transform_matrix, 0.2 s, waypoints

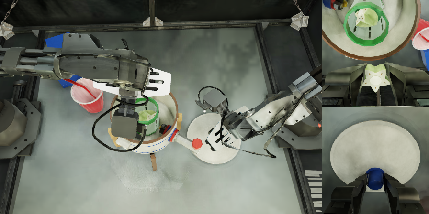R -50 -187 46, 26 22 -94, -63 78 0, 25. L 0 29 265, 39 -3 -92, 12 99 2, 27. Camera -317 -14 778, 44 -1 -90, -3 -100 0
right matrix: -0.731 -0.629 0.264 -0.050 -0.591 0.777 0.217 -0.187 -0.341 0.003 -0.940 0.046; gripper: 0.025
left matrix: -0.913 0.119 0.390 0.000 0.117 0.993 -0.027 0.029 -0.390 0.021 -0.921 0.265; gripper: 0.027

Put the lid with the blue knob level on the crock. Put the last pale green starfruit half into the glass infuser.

right matrix: -0.731 -0.629 0.264 -0.050 -0.591 0.777 0.216 -0.187 -0.341 0.001 -0.940 0.046; gripper: 0.000
left matrix: -0.883 0.195 0.426 -0.028 0.178 0.981 -0.081 0.027 -0.434 0.004 -0.901 0.262; gripper: 0.000
